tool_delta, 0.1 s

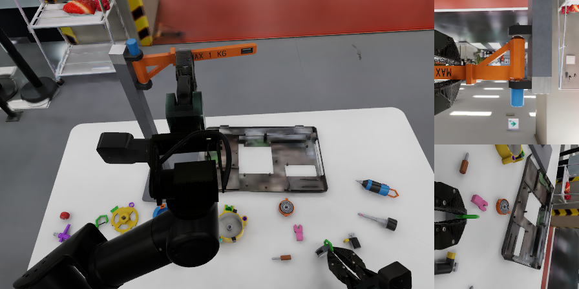R 249 783 200, -32 53 79, 93 0 38, 6. L -73 360 439, -5 -2 100, 1 -100 -2, 20. Camera 845, -4 82 56, 100 5 0

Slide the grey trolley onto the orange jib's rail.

R506500495500500500494 L500500500500500500480
